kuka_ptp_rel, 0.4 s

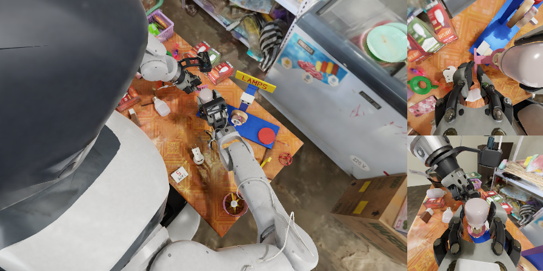R joints -30 -52 -7 -91 -38 -5 -27, 392 69 202, 35 94 0, 94 -35 0, 56. L joints -13 -42 37 -116 -12 32 -18, 406 136 155, 43 -28 -86, -51 -86 2, 5. Camera 128 -177 925, 20 19 -96, 71 -71 1

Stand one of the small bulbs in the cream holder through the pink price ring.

R: PTP_REL {A1 -0.59, A2 -0.94, A3 -0.34, A4 1.95, A5 -0.46, A6 -0.30, A7 -1.20}
R: GRIP(49.3)
L: GRIP(0.0)
